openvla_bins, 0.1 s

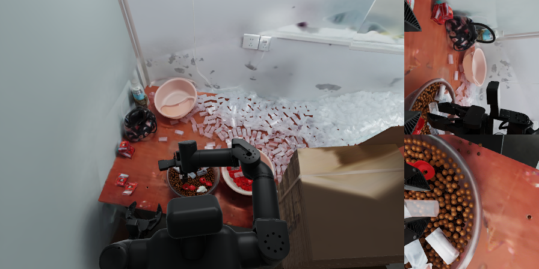R -101 225 1291, -8 57 82, -22 -81 54, 40. L -251 308 1115, 10 -68 73, 99 8 -7, 108. Camera 1322, -3 -55 -84

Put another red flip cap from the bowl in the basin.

132 124 121 125 134 137 94 128 128 128 128 128 128 255
